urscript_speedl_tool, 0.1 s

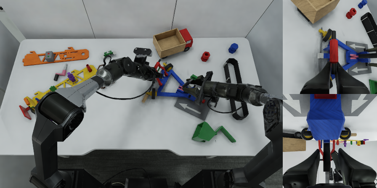R 177 749 365, -78 49 38, -44 -1 -90, 36. L 46 739 410, 57 78 28, 79 -42 -44, 8. Camera 847, -2 92 40, 100 2 0

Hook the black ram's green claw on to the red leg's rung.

speedl(in_tool([0.000, 0.000, 0.000, 0.00, 0.00, 0.00]), a=5) # right
rq_move(177) # right
speedl(in_tool([0.000, 0.000, 0.000, 0.00, 0.00, 0.00]), a=5) # left
rq_move(255) # left
